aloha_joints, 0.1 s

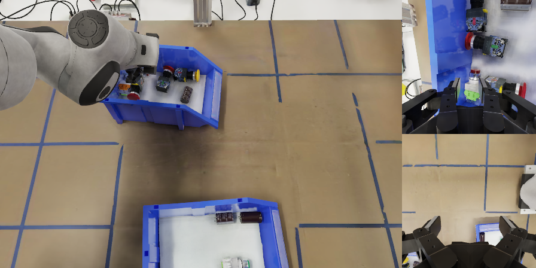R joints 0 -42 -1 -147 -1 103 45, 325 -375 385, -3 0 -100, -100 0 3, 85. L joints -21 31 6 -118 18 175 17, 666 170 127, 46 -6 -89, -88 10 -46, 29. Camera 155 -1 794, 40 0 -92, -1 -100 0
[-0.358, 0.544, 0.098, -2.051, 0.321, 3.062, 0.293, 0.34, 0.003, -0.728, -0.013, -2.559, -0.013, 1.805, 0.779, 1.00]

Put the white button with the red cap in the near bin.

[-0.396, 0.583, 0.134, -2.006, 0.352, 3.070, 0.243, 0.34, 0.003, -0.728, -0.013, -2.559, -0.013, 1.805, 0.779, 1.00]
